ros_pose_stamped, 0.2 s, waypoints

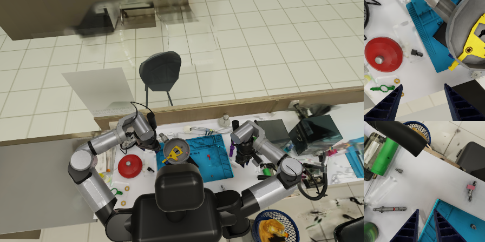R 250 -409 171, -37 -21 -91, -50 87 0, 24. L 361 115 277, 2 -1 -100, -36 -93 0, 66. Camera -83 -35 1323, 50 -3 -86, -11 -99 -2
right_pose: {position: {x: 0.2500, y: -0.4091, z: 0.1708}, orientation: {x: 0.254, y: -0.943, z: 0.055, w: 0.209}}
right_gripper: {position: 0.0238}
left_pose: {position: {x: 0.3613, y: 0.1153, z: 0.2767}, orientation: {x: 0.983, y: -0.181, z: 0.011, w: 0.003}}
left_gripper: {position: 0.0657}

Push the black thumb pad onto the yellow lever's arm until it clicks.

right_pose: {position: {x: 0.2503, y: -0.4090, z: 0.1710}, orientation: {x: 0.254, y: -0.943, z: 0.055, w: 0.209}}
right_gripper: {position: 0.0246}
left_pose: {position: {x: 0.3556, y: 0.1430, z: 0.2784}, orientation: {x: 0.992, y: -0.126, z: 0.009, w: 0.005}}
left_gripper: {position: 0.0656}
